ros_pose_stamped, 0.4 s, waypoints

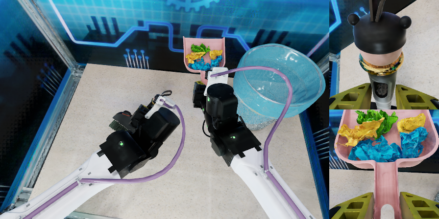R 523 -88 280, 92 15 -37, 13 -99 -6, 24. L 418 86 243, 79 17 -58, -20 -83 -52, 23. Camera 174 -8 763, 45 7 -89, 13 -99 -1
right_pose: {position: {x: 0.5232, y: -0.0877, z: 0.2797}, orientation: {x: -0.826, y: -0.038, z: -0.558, w: 0.063}}
right_gripper: {position: 0.0243}
left_pose: {position: {x: 0.4179, y: 0.0856, z: 0.2434}, orientation: {x: -0.865, y: 0.209, z: -0.411, w: 0.199}}
left_gripper: {position: 0.0228}

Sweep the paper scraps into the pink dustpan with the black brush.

right_pose: {position: {x: 0.5446, y: -0.1091, z: 0.3083}, orientation: {x: -0.836, y: -0.058, z: -0.542, w: 0.065}}
right_gripper: {position: 0.0000}
left_pose: {position: {x: 0.3968, y: 0.0758, z: 0.2385}, orientation: {x: -0.841, y: 0.309, z: -0.399, w: 0.194}}
left_gripper: {position: 0.0000}
